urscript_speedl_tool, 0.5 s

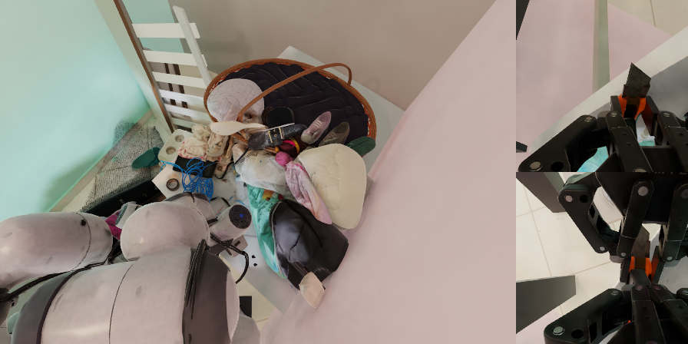R -181 942 168, -39 92 -4, 6 6 100, 0. L -194 959 172, 63 77 -10, 15 0 99, 26. Camera 975, 0 90 44, 100 0 0

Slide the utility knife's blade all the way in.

speedl(in_tool([-0.053, -0.007, -0.016, -0.01, 0.00, 0.00]), a=5) # right
rq_move(255) # right
speedl(in_tool([0.001, 0.000, -0.001, 0.00, 0.00, 0.00]), a=5) # left
rq_move(254) # left
